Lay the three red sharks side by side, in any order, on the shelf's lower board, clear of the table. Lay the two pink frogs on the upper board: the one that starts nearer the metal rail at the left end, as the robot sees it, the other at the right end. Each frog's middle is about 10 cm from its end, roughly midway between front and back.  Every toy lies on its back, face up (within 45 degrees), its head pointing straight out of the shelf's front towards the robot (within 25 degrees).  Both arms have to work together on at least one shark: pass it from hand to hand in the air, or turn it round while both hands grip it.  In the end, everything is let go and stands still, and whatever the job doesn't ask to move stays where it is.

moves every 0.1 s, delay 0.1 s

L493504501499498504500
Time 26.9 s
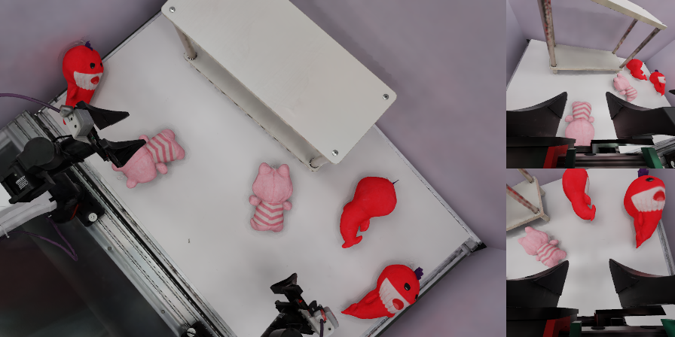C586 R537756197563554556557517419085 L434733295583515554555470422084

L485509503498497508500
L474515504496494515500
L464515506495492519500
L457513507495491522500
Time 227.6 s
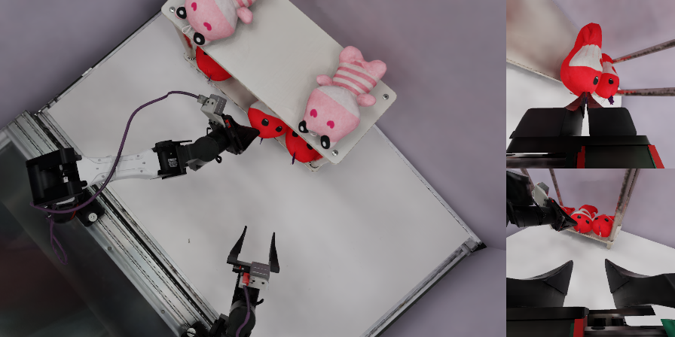C586 R507745234522503598598500478067 L506761298573534559559425471004

L497506506500501503500
L497506506
L497506506
L497505506
L497505506
L497505506
L497505506
L497505506
L497505505
L498505504
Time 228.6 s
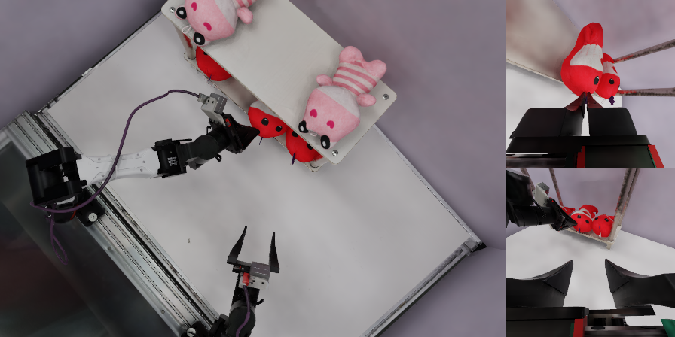C586 R507745234522503598598500478067 L505762300573535559560425471004

L499503501
L500502499
hold
hold
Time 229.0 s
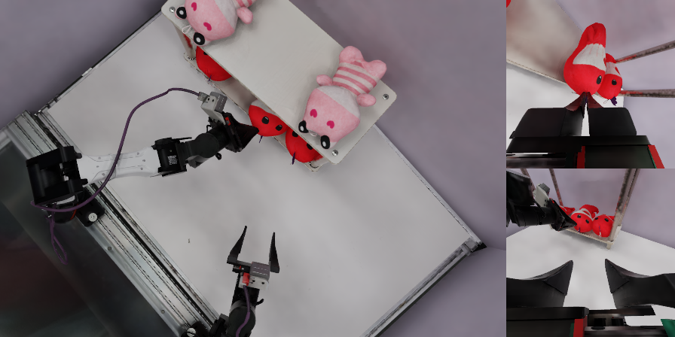C586 R507745234522503598598500478067 L505762300573536559561426470004

hold
L491499491
L482499482
R500500500500499500518 L470496474501501501500
R500500500500499500518 L459490469503501500500
R500500500500500500513 L467481474503500498500
L465475483506501498540
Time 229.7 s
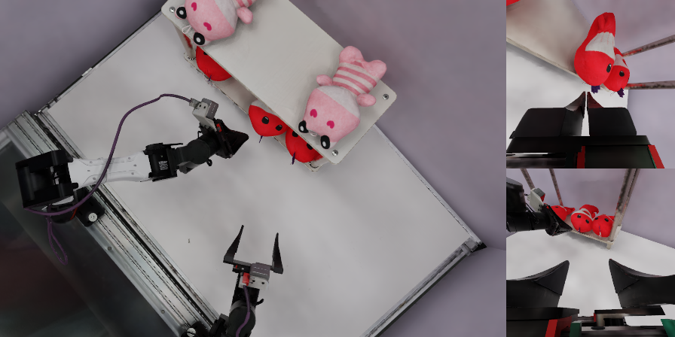C586 R507745234522503598598500478084 L496764293572538557563428469004

L462476492508502499540
L453483494510503503540
L451480496512505503540
L452477500513506503537
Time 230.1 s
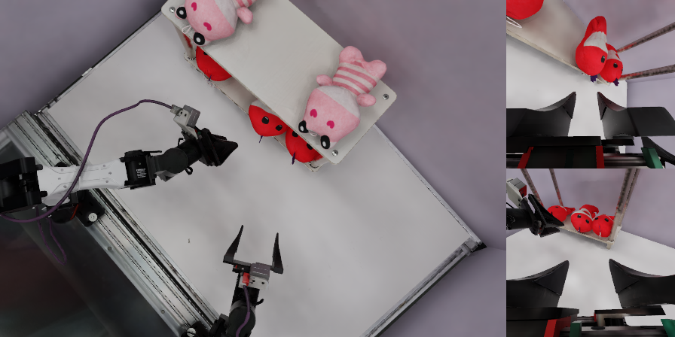C586 R507745234521503598598500478084 L486756291575534557561431462060

L450481502513506505523
L463492502509505505500
L464495500509506506500
L463498500510506507500
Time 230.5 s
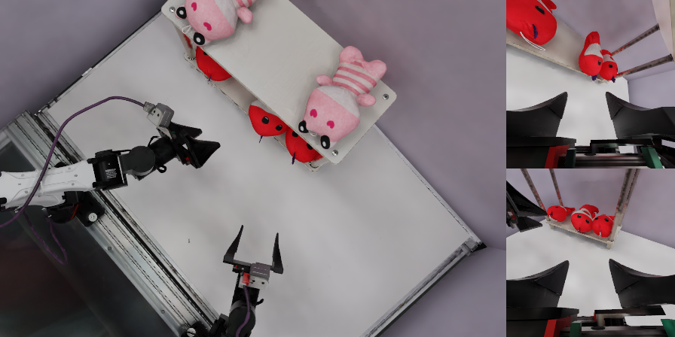C586 R507745234521503598598500478084 L475747293577527558559435452083

L454498500511507508500
L464497499509506506500
L465494499510506505500
L464499498510507507500
